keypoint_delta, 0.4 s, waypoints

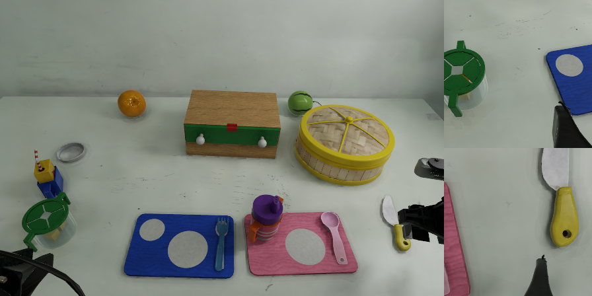R 352 437 268, 5 94 33, 99 1 -16, 50. L -231 349 171, 20 57 79, 97 0 -25, 24. Camera 520, 1 67 74, 100 -1 0

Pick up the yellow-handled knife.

R505570525494500500503500501 L500500500504500499496500501
